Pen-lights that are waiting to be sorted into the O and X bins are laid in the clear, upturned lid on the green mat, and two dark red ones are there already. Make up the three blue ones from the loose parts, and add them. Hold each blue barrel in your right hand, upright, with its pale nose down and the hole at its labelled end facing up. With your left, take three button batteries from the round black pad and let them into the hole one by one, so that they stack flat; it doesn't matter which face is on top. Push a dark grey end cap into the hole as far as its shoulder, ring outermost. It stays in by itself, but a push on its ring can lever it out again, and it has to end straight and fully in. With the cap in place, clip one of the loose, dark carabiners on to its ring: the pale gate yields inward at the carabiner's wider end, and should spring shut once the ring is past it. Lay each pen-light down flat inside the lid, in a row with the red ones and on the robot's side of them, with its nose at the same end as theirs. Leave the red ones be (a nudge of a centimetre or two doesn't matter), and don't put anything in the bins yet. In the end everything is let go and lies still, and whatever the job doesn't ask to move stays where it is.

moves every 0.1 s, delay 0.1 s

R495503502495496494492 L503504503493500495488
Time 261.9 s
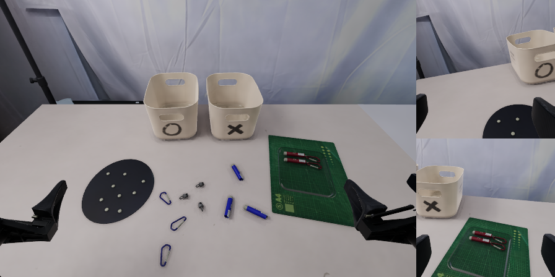C543 R574572300495516599600492506100 L425573301499512599598521498100

R489507503491492489492 L506509506487500490488
R485509504488488484488 L508511508482500487486
R485508505487487481491 L509511508481499485491
R485508505488486480488 L510511508481498485488
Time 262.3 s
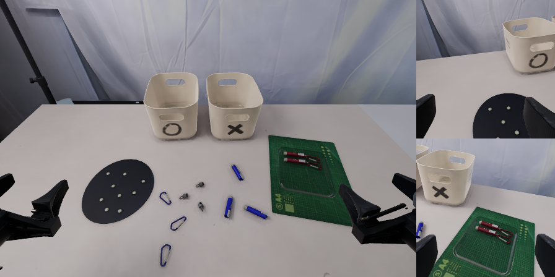C543 R570574301488527596597485516087 L427577303501526596599511496082

R485508505488486480492 L510512508480498485492
R486508505489485479489 L511512509480496485488
R486508505489485479492 L512512509480495485491
R486508506490485479492 L512512509480493485484
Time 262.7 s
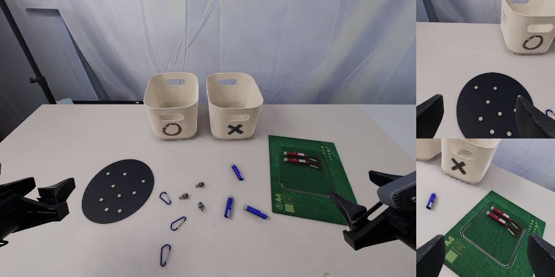C543 R565578302481543588588469535072 L430582305505547588600495497067

R486508506490484480495 L511512509480492486487
R486508506491483480490 L510513509481490487486
R485508505491483481492 L510513510481490488491
R483509505492482482488 L510513510481489488488
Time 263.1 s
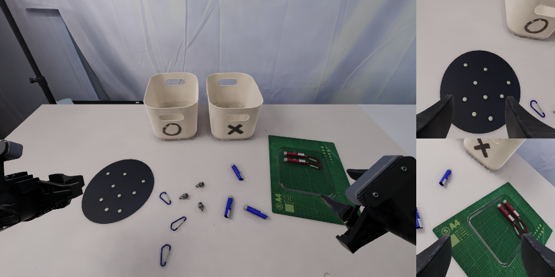C543 R560581304477557579572455553061 L434586307507565576597480509047

R483509505492483482491 L510513510481489489491
R483509505492482482488 L511514509481488488484
R484509506493483482492 L512514509481487488488
R485509506494481480489 L512514509482486488490
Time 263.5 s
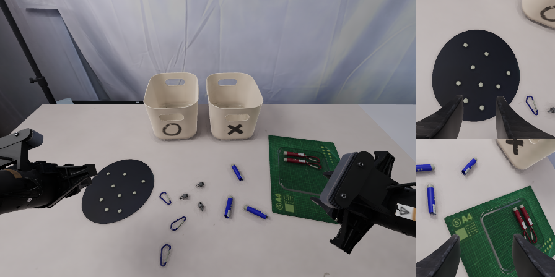C543 R555584305475569568551450570045 L437591310506579561593473526029

R485509506494481481492 L512514509482485488495
R485509506495481481488 L512514509482485489500
R485509506495480481491 L512515509482484489500
R484510506495480481492 L512515509482483490500
